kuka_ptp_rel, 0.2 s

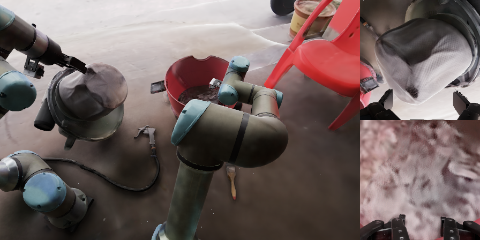R joints 90 -59 90 -121 -83 100, 656 -136 81, 1 12 -99, 99 -16 -1, 44. L joints 73 -127 113 -104 -82 -15, 371 363 428, 48 1 -88, -1 100 0, 87. Camera -73 -208 975, 55 21 -81, 36 -93 0

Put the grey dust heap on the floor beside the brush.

R: PTP_REL {A1 -0.19, A2 -0.99, A3 -0.51, A4 1.32, A5 1.49, A6 -0.17}
R: GRIP(45.5)
